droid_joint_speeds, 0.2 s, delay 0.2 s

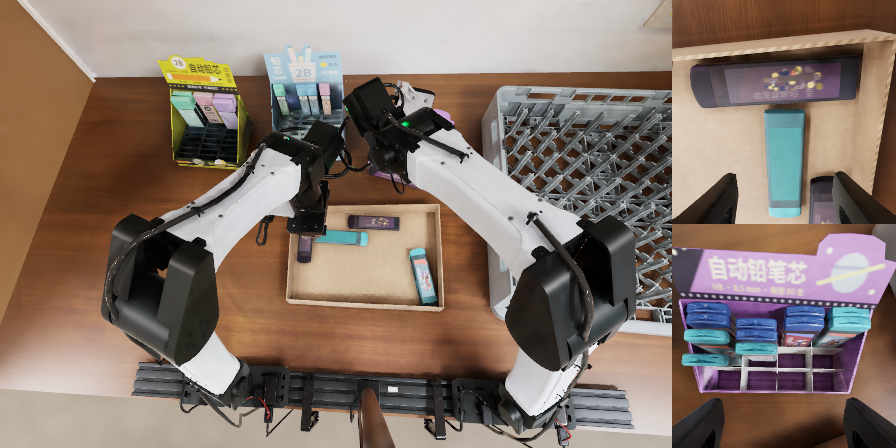R joints 34 113 95 -48 31 43, 432 -59 168, 59 -22 -78, -30 -95 4, 60. L joints -25 105 76 -61 0 -111, 304 117 83, 0 1 -100, 100 -4 0, 44. Camera 40 10 750, 37 9 -93, 5 -100 -7

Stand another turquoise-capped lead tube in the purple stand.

[-0.03, -0.11, -0.10, 0.00, -0.02, -0.04, 0.34, -0.03, 0.02, 0.03, -0.01, 0.00, -0.03, 0.54]
